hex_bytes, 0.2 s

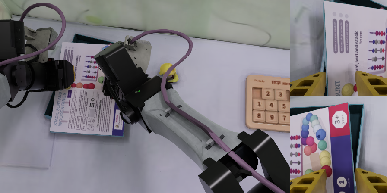R -51 760 330, -20 81 55, 95 30 -9, 34. L -192 756 340, 34 85 40, 94 -33 -8, 35. Camera 817, 0 94 35, 100 0 0

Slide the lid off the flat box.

6CF7E37527EC817845A306D67EB7797ED7E982AA30
